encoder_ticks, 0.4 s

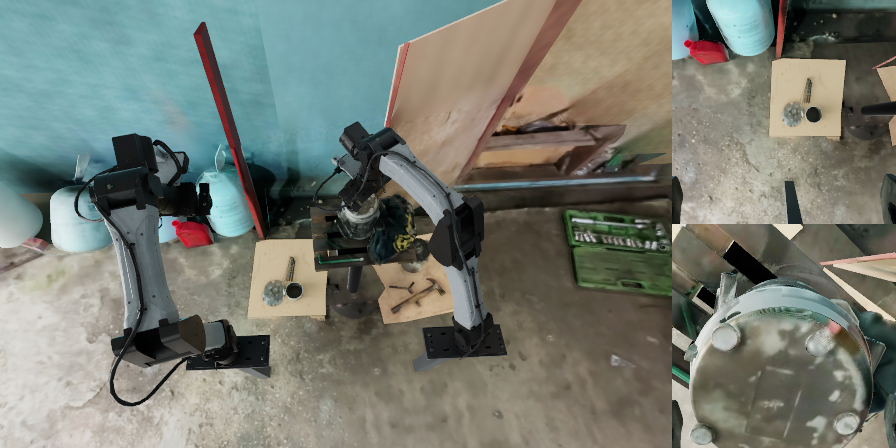R joints 34 125 123 -80 -1 -10, 373 -57 165, 11 9 -99, 69 -72 1, 97. L joints 13 78 99 -85 7 11, 274 352 319, 45 -2 -89, 0 -100 2, 98. Camera -149 41 993, 47 -3 -88, -5 -100 0
2434,3466,3449,1133,2038,1933,97,2193,2934,3173,1079,2124,2169,98

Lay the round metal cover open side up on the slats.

2435,3486,3444,1139,2040,1929,98,2193,2934,3173,1079,2124,2169,98
